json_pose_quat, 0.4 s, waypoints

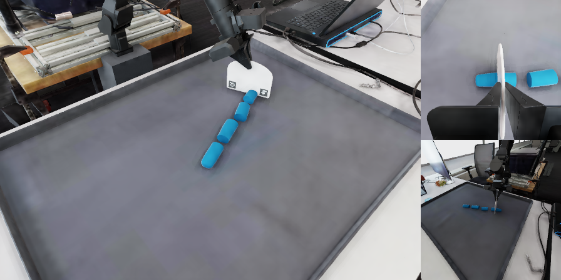R 436 131 92, 51 20 -84, 40 -92 2, 1. Camera 842 -363 466, -52 47 -71, 66 75 1
{"arm": {"position": [0.436, 0.131, 0.092], "rotation": [0.047, -0.937, -0.198, -0.283], "gripper": 0.001}}

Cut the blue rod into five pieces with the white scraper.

{"arm": {"position": [0.419, 0.153, 0.079], "rotation": [-0.108, -0.876, -0.337, -0.329], "gripper": 0.000}}
